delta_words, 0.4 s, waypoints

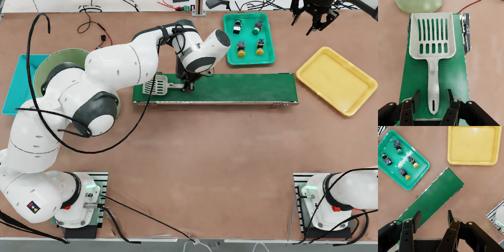R 358 602 540, 0 100 0, 70 0 -71, 55. L -47 940 518, -44 90 -1, 1 1 100, 56. Camera 1034, -2 95 32, 100 2 0

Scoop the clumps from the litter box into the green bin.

R right 0 tipaway 0 close 1 L right 2 up 2 away 2 tipaway 1 tipleft 1 close 1
